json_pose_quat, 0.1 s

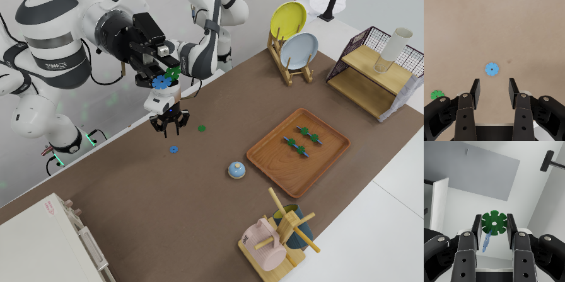R 563 -201 637, 100 7 6, -8 27 96, 32. L 328 -109 125, 7 -12 -99, -39 -92 9, 43. Camera 877 -376 957, -42 36 -83, 65 76 -1
{"right": {"position": [0.563, -0.201, 0.637], "rotation": [0.565, 0.395, 0.560, 0.460], "gripper": 0.032}, "left": {"position": [0.328, -0.109, 0.125], "rotation": [0.053, 0.978, -0.195, 0.046], "gripper": 0.043}}

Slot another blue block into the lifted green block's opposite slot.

{"right": {"position": [0.564, -0.204, 0.635], "rotation": [0.507, 0.465, 0.504, 0.521], "gripper": 0.000}, "left": {"position": [0.321, -0.110, 0.074], "rotation": [-0.018, 0.986, -0.168, 0.008], "gripper": 0.042}}
